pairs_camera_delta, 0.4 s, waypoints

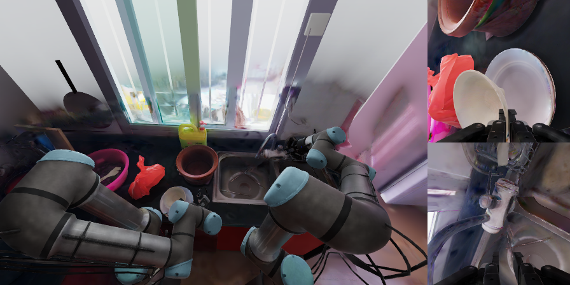R 433 53 993, -28 27 92, 32 93 -18, 22. L -170 329 882, -55 9 83, 56 78 28, 7. Camera 1113, 1 -70 -72

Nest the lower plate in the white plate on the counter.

R: position x=+98 y=-43 z=+77 rotation rx=+2.7 ry=+3.6 rz=+9.5 grip=+1 | L: position x=+0 y=-1 z=+0 rotation rx=+0.1 ry=-0.1 rz=+0.0 grip=-7
